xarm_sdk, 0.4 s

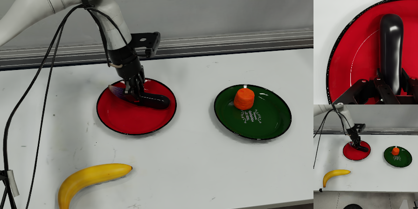R 590 148 29, 4 -26 -97, -99 -16 1, 31. Camera -24 -166 710, 64 27 -72, 39 -92 0
arm.set_servo_cartesian([590.4, 147.8, 28.6, 179.6, -15.1, -80.6])
arm.set_gripper_position(294)

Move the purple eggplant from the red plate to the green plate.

arm.set_servo_cartesian([591.1, 146.3, 47.7, 179.6, -15.0, -80.6])
arm.set_gripper_position(0)
